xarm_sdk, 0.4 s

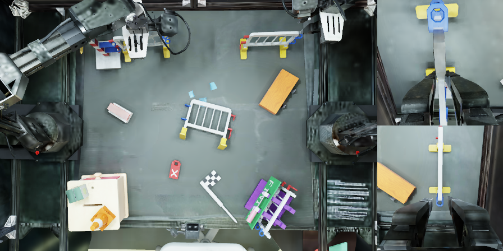R 288 -294 177, 0 29 -96, 100 4 1, 21. L 275 161 111, 4 5 -100, -100 -8 -5, 7. Camera 8 -8 853, 2 3 -100, 0 -100 -3
right.set_servo_cartesian([288.4, -294.1, 177.3, 179.5, -16.8, 92.3])
right.set_gripper_position(288)
left.set_servo_cartesian([274.5, 161.0, 110.6, -177.2, 2.4, -85.3])
left.set_gripper_position(90)

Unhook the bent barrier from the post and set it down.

right.set_servo_cartesian([288.3, -294.2, 177.2, 179.5, -16.8, 92.3])
right.set_gripper_position(299)
left.set_servo_cartesian([259.1, 158.6, 118.2, -165.1, 2.3, -85.3])
left.set_gripper_position(0)
